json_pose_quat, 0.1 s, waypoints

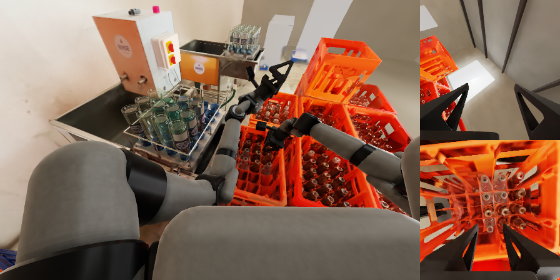R 525 -208 322, 13 32 -94, 93 -37 0, 47. L 614 -211 644, 44 -71 54, -60 21 77, 89. Base. Camera 62 63 871, 67 0 -74, 1 -100 1
{"right": {"position": [0.525, -0.208, 0.322], "rotation": [0.096, -0.816, -0.552, -0.144], "gripper": 0.047}, "left": {"position": [0.614, -0.211, 0.644], "rotation": [0.778, 0.476, 0.033, 0.409], "gripper": 0.089}, "base": [0.000, 0.000, 0.000]}

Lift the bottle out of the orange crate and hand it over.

{"right": {"position": [0.525, -0.208, 0.262], "rotation": [0.098, -0.815, -0.552, -0.145], "gripper": 0.048}, "left": {"position": [0.614, -0.212, 0.645], "rotation": [0.781, 0.471, 0.035, 0.410]}}
